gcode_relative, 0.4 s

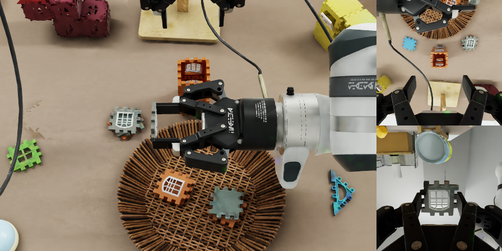R 390 59 186, -5 100 -1, -100 -5 0, 54. L 534 16 244, 2 -2 -100, -5 100 -2, 78. Camera -7 2 867, 50 2 -86, 4 -100 0

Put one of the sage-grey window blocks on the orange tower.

T1 G91 G1 X0.0 Y0.0 Z0.0 A0.0 B0.0 C0.0 S14.0
T2 G91 G1 X-92.2 Y30.9 Z-1.0 A-0.1 B0.1 C-0.1 S30.3
